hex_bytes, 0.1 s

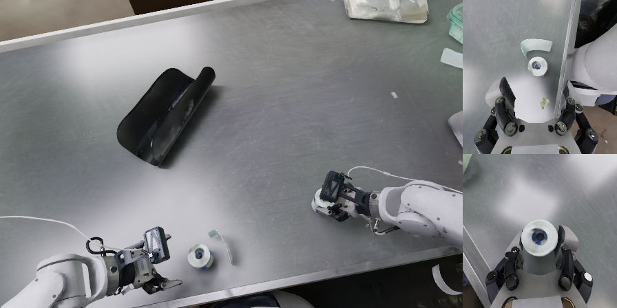R 182 806 255, -67 67 32, 43 0 90, 58. L -199 739 93, 69 68 26, 36 0 -93, 100. Camera 874, -8 89 45, 100 9 0

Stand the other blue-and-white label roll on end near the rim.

78378978B83C7F37DFBF080080080080080080033A
